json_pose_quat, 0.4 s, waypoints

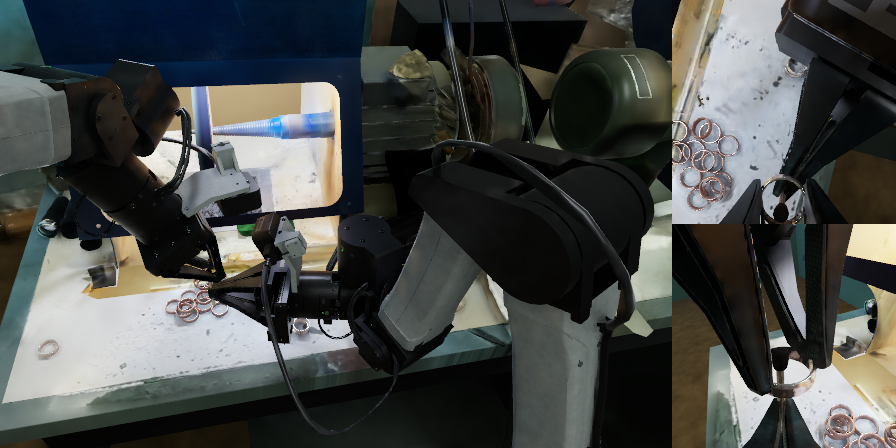R 294 43 111, 21 97 -9, 97 -22 -11, 2. L 301 50 150, 7 -46 -88, -94 -33 9, 22. Camera -78 -2 564, 72 -17 -68, -16 -98 7
{"right": {"position": [0.294, 0.043, 0.111], "rotation": [0.453, -0.598, -0.431, -0.502], "gripper": 0.002}, "left": {"position": [0.301, 0.050, 0.150], "rotation": [0.174, 0.798, -0.552, 0.166], "gripper": 0.022}}

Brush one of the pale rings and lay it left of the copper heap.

{"right": {"position": [0.307, 0.033, 0.109], "rotation": [0.434, -0.615, -0.411, -0.514], "gripper": 0.000}, "left": {"position": [0.301, 0.050, 0.151], "rotation": [0.177, 0.796, -0.554, 0.166], "gripper": 0.000}}
